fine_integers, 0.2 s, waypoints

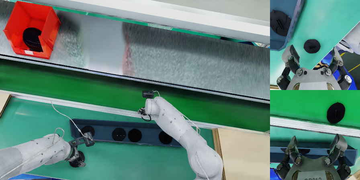R 591 -133 75, 31 2 -95, 9 -100 1, 113. L 305 213 74, 11 -30 -95, -83 -55 8, 113. Camera 148 24 1016, 54 -6 -84, 7 -99 11
59083,-13292,7453,-30968,-1363,-5005,11335,30533,21322,7439,25654,-13476,3549,11311

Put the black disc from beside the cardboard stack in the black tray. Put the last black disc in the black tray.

61039,-15604,5771,-30821,-1076,-5825,11350,30164,21947,6569,26252,-13632,2742,11376
